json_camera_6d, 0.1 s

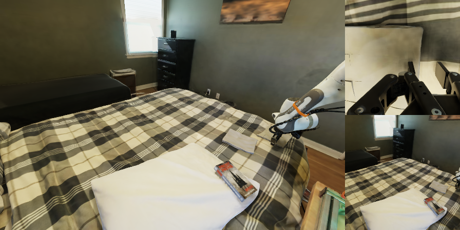R 703 190 935, 10 80 59, -79 43 -44, 36. Camera 710, 5 -85 -52
{"arm": {"position": [0.703, 0.190, 0.935], "rotation": [0.606, 0.420, -0.676, -0.789, 0.428, -0.441], "gripper": 0.036}}

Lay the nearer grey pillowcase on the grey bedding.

{"arm": {"position": [0.704, 0.195, 0.945], "rotation": [0.598, 0.435, -0.673, -0.794, 0.441, -0.419], "gripper": 0.033}}
